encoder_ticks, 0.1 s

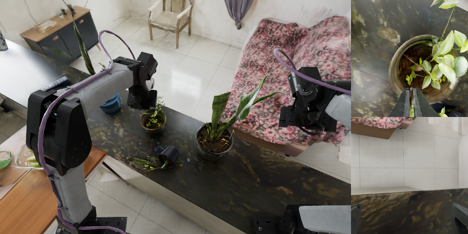R joints 0 81 67 -61 32 17, 288 -398 201, 23 -53 -82, -42 -81 41, 89. L joints -22 114 98 -60 -5 -17, 410 157 145, 25 -1 -97, -8 -100 -1, 4. Camera -42 41 692, 59 0 -80, -1 -100 0
2051,2968,2814,1352,2414,2246,89,1792,3347,3166,1360,1996,1856,4

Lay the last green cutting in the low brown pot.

2051,2968,2814,1352,2414,2246,90,1792,3349,3120,1411,1997,1857,2
